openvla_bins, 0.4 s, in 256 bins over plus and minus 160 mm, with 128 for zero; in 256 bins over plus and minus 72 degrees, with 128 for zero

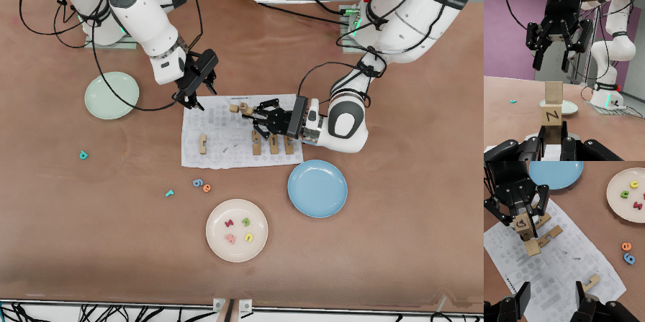R -100 -176 896, 37 43 82, -59 79 -15, 57. L 16 -147 959, -96 -26 11, 28 -94 17, 20. Camera 1043, 0 -31 -95

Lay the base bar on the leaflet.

147 129 132 126 129 105 163 128 128 128 128 128 128 0
